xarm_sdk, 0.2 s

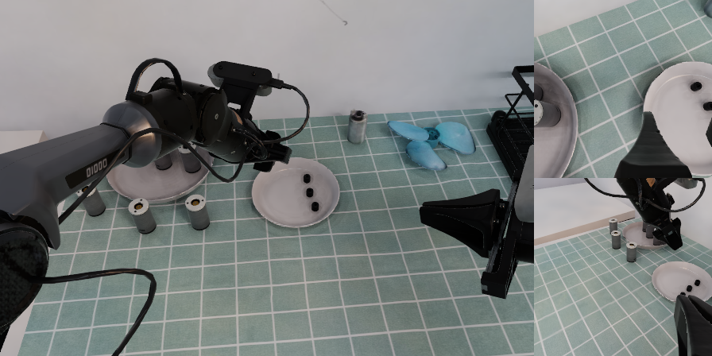R 298 -122 194, 49 81 -32, 85 -53 -1, 0. L 492 69 104, 53 -25 -81, -42 -91 1, 42. Camera 18 36 566, 67 3 -74, -1 -100 -5
right.set_servo_cartesian([297.9, -121.7, 193.6, -178.3, -71.2, 56.7])
right.set_gripper_position(0)
left.set_servo_cartesian([492.4, 69.1, 104.1, 179.5, -35.8, -24.7])
left.set_gripper_position(361)

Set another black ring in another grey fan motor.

right.set_servo_cartesian([298.0, -121.6, 193.6, -178.4, -71.3, 56.8])
left.set_servo_cartesian([472.3, 18.7, 77.6, 179.8, -30.4, -31.1])
left.set_gripper_position(368)
